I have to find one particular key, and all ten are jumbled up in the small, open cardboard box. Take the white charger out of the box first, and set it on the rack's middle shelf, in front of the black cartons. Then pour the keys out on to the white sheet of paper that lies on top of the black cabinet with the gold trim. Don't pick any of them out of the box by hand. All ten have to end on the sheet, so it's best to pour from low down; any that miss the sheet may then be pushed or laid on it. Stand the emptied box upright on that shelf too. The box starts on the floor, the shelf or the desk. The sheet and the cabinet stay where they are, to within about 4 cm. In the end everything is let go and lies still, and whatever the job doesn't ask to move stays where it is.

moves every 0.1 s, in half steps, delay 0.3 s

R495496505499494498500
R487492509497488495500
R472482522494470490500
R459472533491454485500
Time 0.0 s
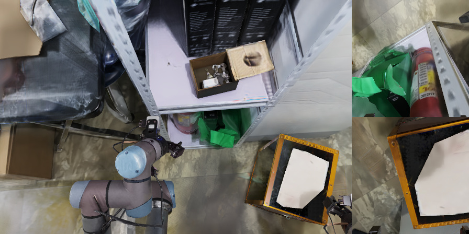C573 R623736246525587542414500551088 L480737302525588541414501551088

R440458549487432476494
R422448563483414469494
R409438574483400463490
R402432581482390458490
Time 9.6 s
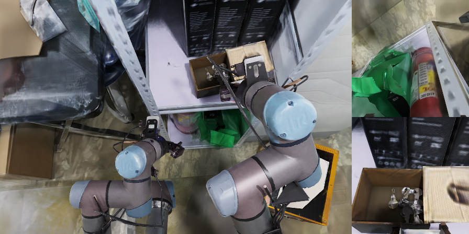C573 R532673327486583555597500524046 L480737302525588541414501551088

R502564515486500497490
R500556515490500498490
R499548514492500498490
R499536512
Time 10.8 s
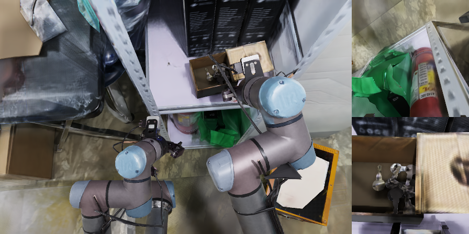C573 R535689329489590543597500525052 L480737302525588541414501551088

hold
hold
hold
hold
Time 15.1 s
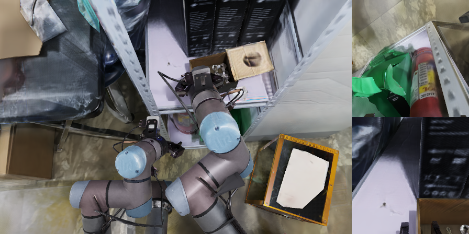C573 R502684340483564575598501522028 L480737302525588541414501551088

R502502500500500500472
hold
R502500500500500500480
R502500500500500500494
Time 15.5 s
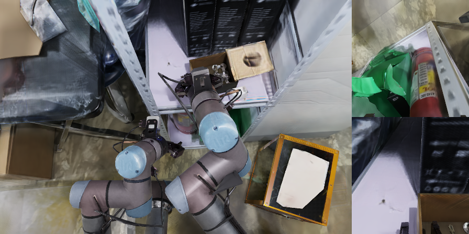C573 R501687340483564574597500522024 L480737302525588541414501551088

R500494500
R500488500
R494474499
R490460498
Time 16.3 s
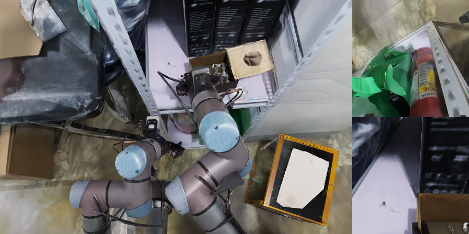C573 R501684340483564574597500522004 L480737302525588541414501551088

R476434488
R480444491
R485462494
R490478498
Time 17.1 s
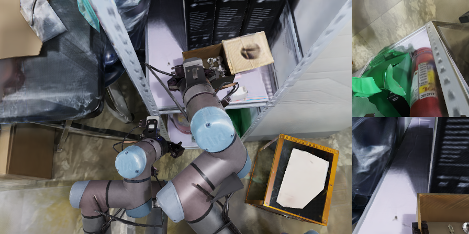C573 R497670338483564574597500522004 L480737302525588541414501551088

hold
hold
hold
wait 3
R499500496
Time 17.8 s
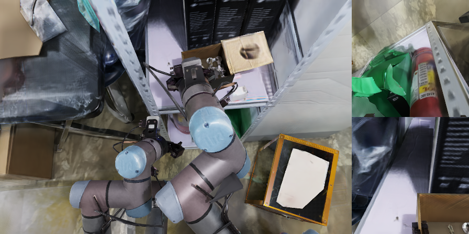C573 R496670338483564574598500522004 L480737302525588541414501551088

R498500491500502500497
R494502474496504499497
R492504459494506499497
R488506433491508496497
R483510411487510495497
R486520383484512492497
R489528363480514491497
R504542344474516487497
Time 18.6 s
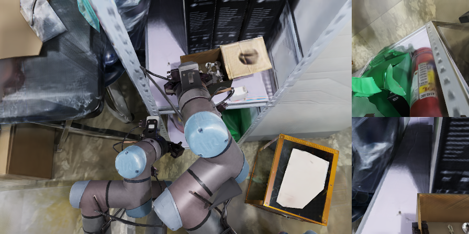C573 R495671333485566573598500520004 L480737302525588541414501551088

R519554332471518484497
R547572328468518480497
R569586330465518477497
R599600343462514472497
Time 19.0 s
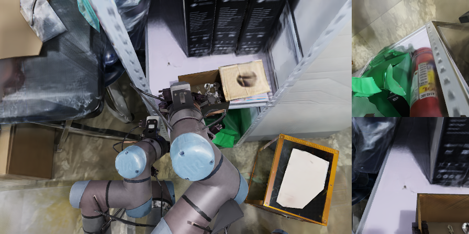C573 R493674318491573568599498515004 L480737302525588541414501551088

R620610357460512471497
R641618374458506469497
R656622388458504469497
R667624402456500468497
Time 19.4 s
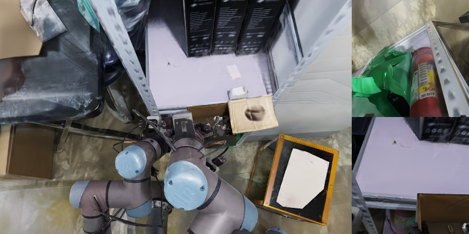C573 R500684298503582557599491508004 L480737302525588541414501551088

R675626412456498468497
R679628421456494470497
R681628428455492472497
R682628432455490472497
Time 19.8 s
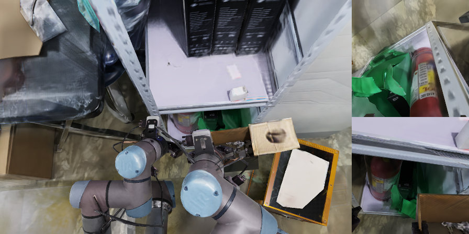C573 R518698284515590542597479509004 L480737302525588541414501551088

R681628434453490474497
R683628435453488474497
R683628435453488474497
R683628435452488476497
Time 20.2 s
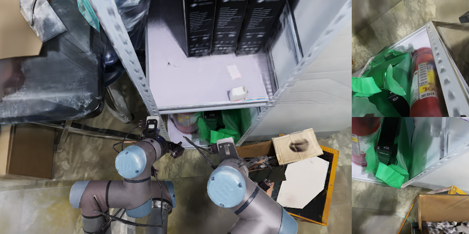C573 R539713276526593526594470517004 L480737302525588541414501551088

R683628436452488476497
R683628436452486478497
R683628435451486480497
R683628435453486480497
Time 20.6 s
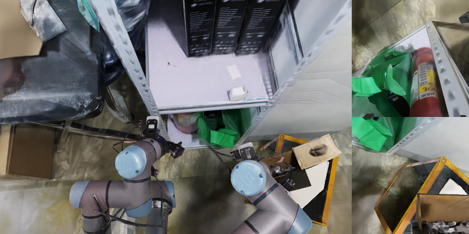C573 R561729269535593509589464528004 L480737302525588541414501551088

R683626435453486482497
R679624436452486484497
R675620436452488484497
R655608442458488487497
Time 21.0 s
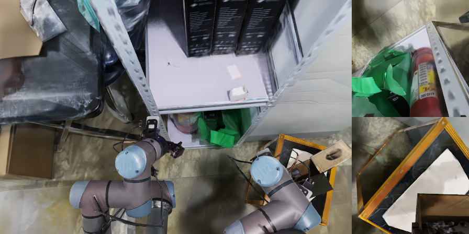C573 R583744262544590493583462540004 L480737302525588541414501551088

R637596448462490488497
R605574458471492493497
R578556468477494494497
R551536478484496496497
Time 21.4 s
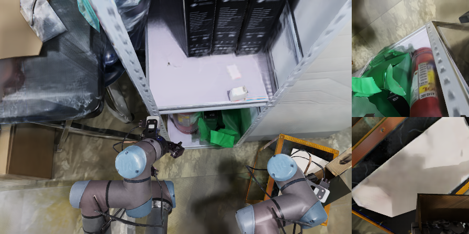C573 R603758255550584479579465551004 L480737302525588541414501551088

R530522487490498498497
R516512492
R507506496
R505504497
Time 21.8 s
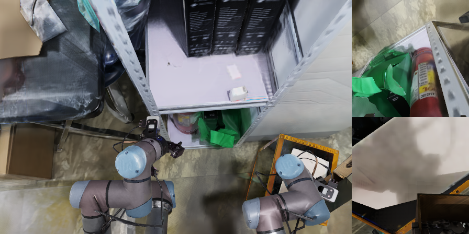C573 R614765251553580472576469557004 L480737302525588541414501551088

R503502497
hold
hold
hold
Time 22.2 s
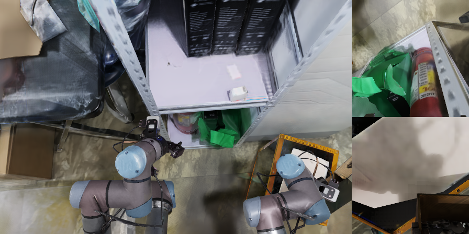C573 R615766250554579471576469558004 L480737302525588541414501551088

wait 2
R498500501499500498497
R497502503495500495497
R495506505488500489497
R494508509481500485497
R491510510472500479497
R491512512468500473497
R490512514466500471497
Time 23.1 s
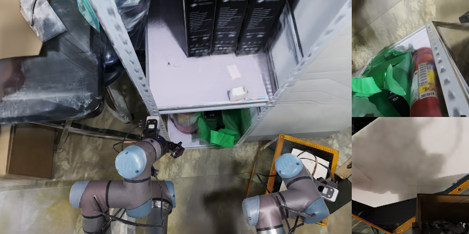C573 R615767250556577469575469558004 L480737302525588541414501551088

R490510514464500470497
R490506514468500473497
R490504514469500474497
R491500512471500476497
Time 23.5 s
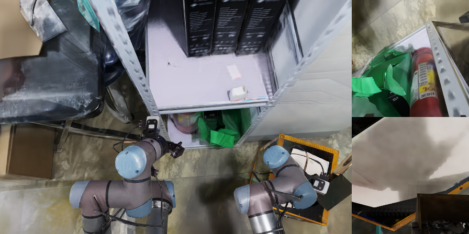C573 R614768251563567460572469562004 L480737302525588541414501551088

R491500512473500477497
R491498512472500479497
R491498512472500479497
R491498512474500479497
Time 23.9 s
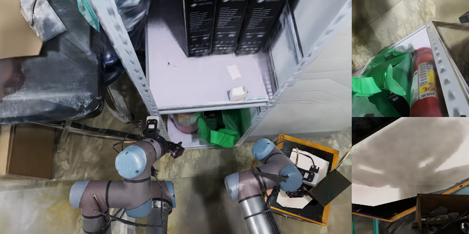C573 R613769252569554452569470566004 L480737302525588541414501551088

R491498512474500479497
R491494510474498479497
R494490509474498479497
R497482505476498480497
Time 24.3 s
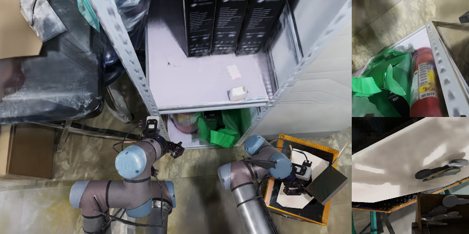C573 R612769253573541446566472569004 L480737302525588541414501551088

R500476502476500480497
R502472499480500483497
R503470497481500485497
R503474497484500488497
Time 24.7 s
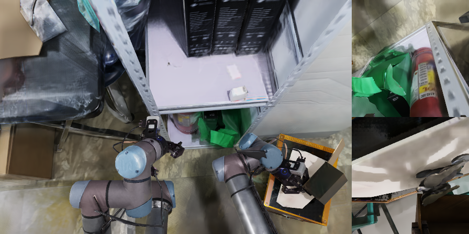C573 R612768254577529443564474572004 L480737302525588541414501551088

R503478497488500491497
R500484498493500494497
R500490500
R500496500
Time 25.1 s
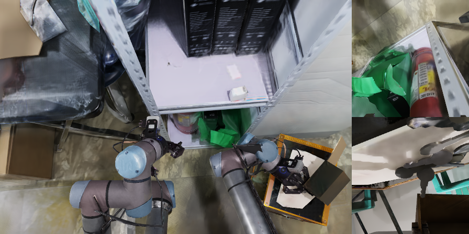C573 R612764253578519441562476574004 L480737302525588541414501551088

hold
hold
hold
R488492505506498500497
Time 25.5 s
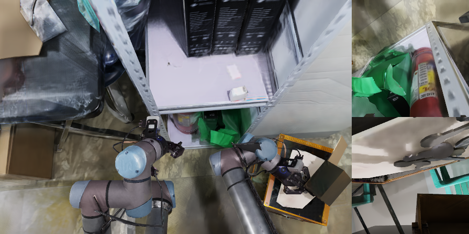C573 R612763253579516441562476575004 L480737302525588541414501551088

R479484511510496500497
R451462523524490502497
R428440532536486503497
R396416544552480505497
R371396552564476508497
R354380558574474510497
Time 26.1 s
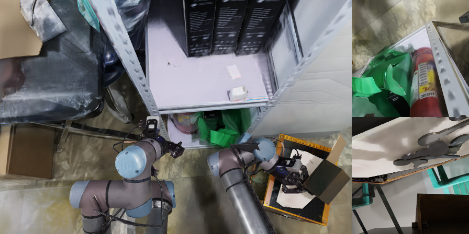C573 R610761255580519443560473575004 L480737302525588541414501551088

R343372560577474513497
R337366560581474516497
R335364560582476518497
R333364559581478520497
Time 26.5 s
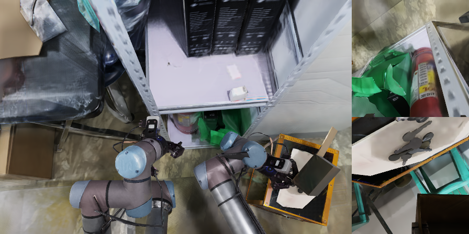C573 R596750261584533457554456572004 L480737302525588541414501551088

R331364559581478522497
R331364559582480527497
R329362558581480529497
R329362558581482533497
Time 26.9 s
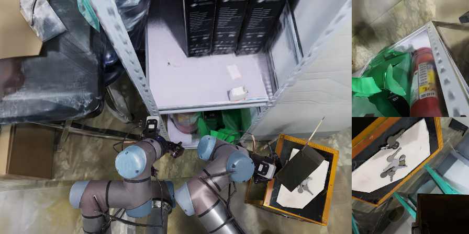C573 R576734269585549480551437559004 L480737302525588541414501551088

R327362558580482536497
R328364560577482540497
R325366564574480541497
R328366570569480544497
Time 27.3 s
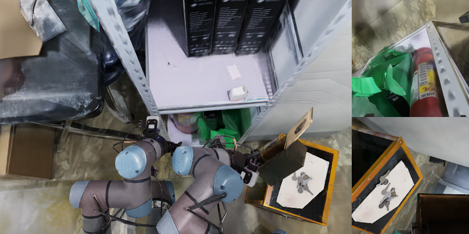C573 R555718276579561506554426540004 L480737302525588541414501551088

R330366577567480546497
R336368589562480550497
R341368598559480554497
R352374615555482559497
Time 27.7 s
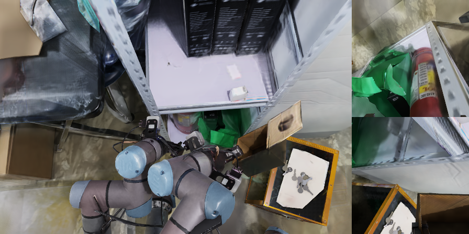C573 R534702284567567532564426521004 L480737302525588541414501551088

R362378630550484562497
R380390651547488569497
R398402668541492574497
R422420680536496577497
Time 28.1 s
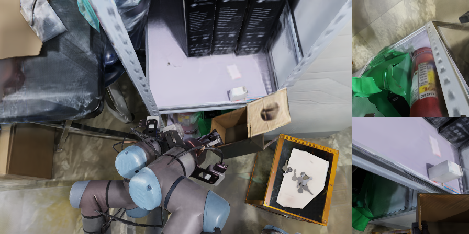C573 R515686296548569554578438510004 L480737302525588541414501551088

R439434685532498578497
R458454677527498573497
R471468666523498565497
R483492640517498554497
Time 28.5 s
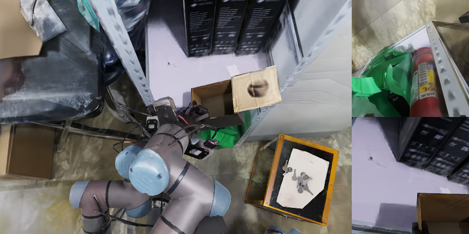C573 R501675315525569568593463504004 L480737302525588541414501551088

R491512619514498543497
R498538590509500529497
R501560568506500518497
R505570547504500509497
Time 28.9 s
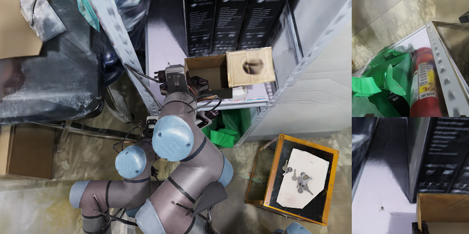C573 R497671335505567574599490502004 L480737302525588541414501551088

R507576531
R508564516
R509554506
R506540501
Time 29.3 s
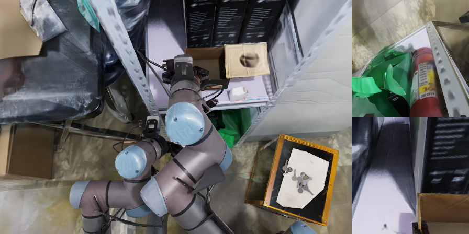C573 R496677344499565576600499502004 L480737302525588541414501551088

R506528500
R504520499500500500521
R504514499500500500521
R504508499500500500521
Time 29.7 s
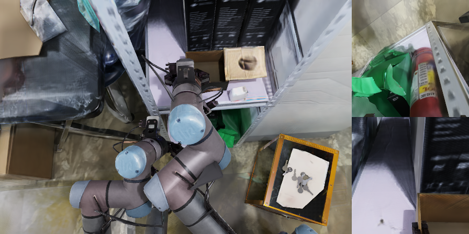C573 R497685346498564577600500502004 L480737302525588541414501551088

R504504499500500502521
R504500499500500502515
hold
hold
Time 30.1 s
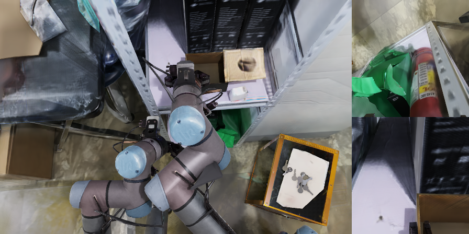C573 R497687346499564576600500502016 L480737302525588541414501551088

hold
hold
hold
hold
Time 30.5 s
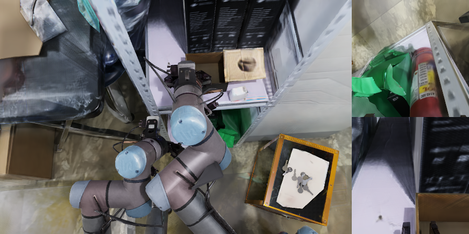C573 R497687346498565576600500502024 L480737302525588541414501551088

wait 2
R498494500
R499486498
R500468492
R501452486
R507442463492498498500
R515436440488498499500
R533442407480496499509
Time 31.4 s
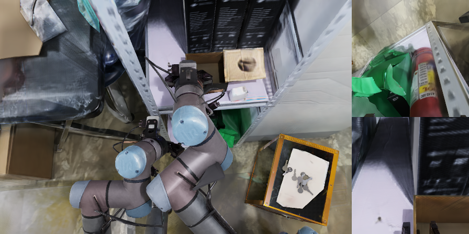C573 R498685345498564576600501502024 L480737302525588541414501551088

R548450382474494498509
R562460367471494499514
R570472361471494499514
R563482382475496500511
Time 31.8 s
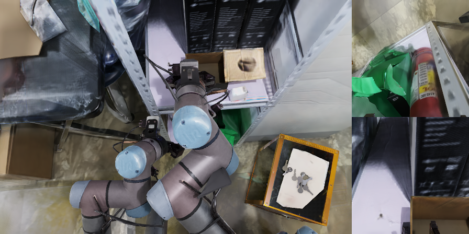C573 R500678339498568573600500503024 L480737302525588541414501551088

R553490404480496499507
R535494435486498499500
R522496460492498500500
R512498478
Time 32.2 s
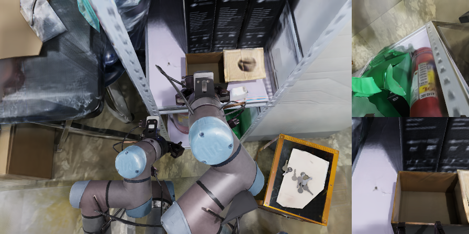C573 R507674324497576565600500505037 L480737302525588541414501551088

R507498489
R503498495
hold
hold
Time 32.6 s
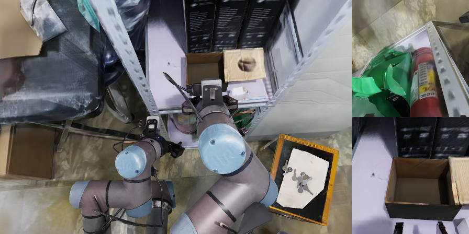C573 R510673317496579562600500506040 L480737302525588541414501551088

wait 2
R509508498499500498500
R518514494497498497500
R544536480491494494500
R566556467485492492500
R599586451480486489507
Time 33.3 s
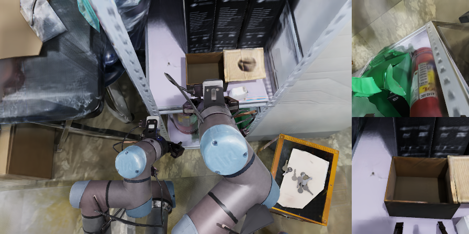C573 R511673317496579561600500506040 L480737302525588541414501551088

R623608436474482487507
R640626426471478484510
R652638419467474484510
R655644415467472485511
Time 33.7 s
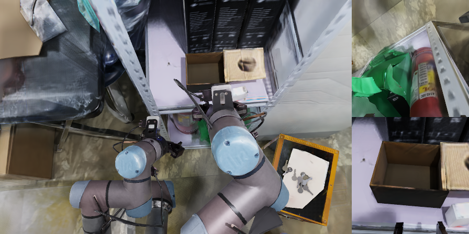C573 R519680313497582557600497509040 L480737302525588541414501551088

R658648412467472485507
R658650412466472487509
R657650409468472488508
R657650409468472490509
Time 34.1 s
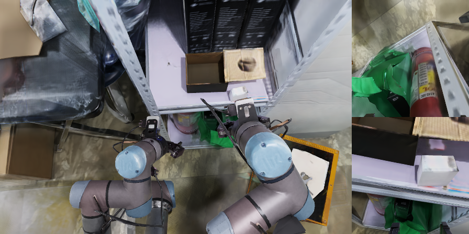C573 R536695304497589545598493520049 L480737302525588541414501551088

R655652409469472490506
R655652407469474490506
R655652407469474492500
R653652406471474493500
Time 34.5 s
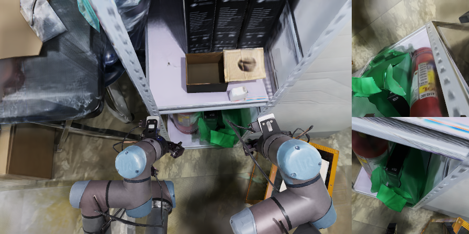C573 R556713293498595532594491532057 L480737302525588541414501551088

R653652406470474495500
R651652406470474495500
R651652406472474495500
R640640411474478498500
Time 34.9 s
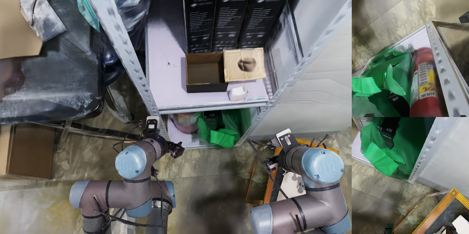C573 R574732282499598519590492544061 L480737302525588541414501551088

R628628419476480498500
R599602434482484500500
R577580449486488499500
R549552467490492500500
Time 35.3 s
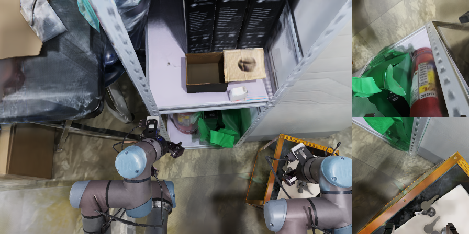C573 R592750271500600507584496553061 L480737302525588541414501551088

R530532481494494499500
R516518492
R507510498
R504506499
